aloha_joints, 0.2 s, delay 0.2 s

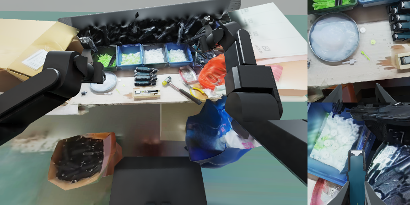R joints -48 9 0 -52 -13 30 66, 771 -215 130, 53 25 -81, 42 -91 0, 18. L joints 37 -47 -52 118 44 53 -77, 541 243 170, 49 -2 -87, -5 -100 0, 39. Torso joints 116. Base. Camera 219 24 528, 50 0 -87, 0 -100 0
[0.647, -0.818, -0.915, 2.063, 0.769, 0.919, -1.350, 0.39, -0.829, 0.159, 0.003, -0.914, -0.221, 0.525, 1.157, 0.18, 0.116, 0.000, 0.000, 0.000]

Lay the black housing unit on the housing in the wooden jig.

[0.647, -0.818, -0.915, 2.063, 0.769, 0.919, -1.350, 0.40, -0.784, 0.145, 0.029, -0.991, -0.291, 0.656, 1.211, 0.11, 0.116, 0.000, 0.000, 0.000]
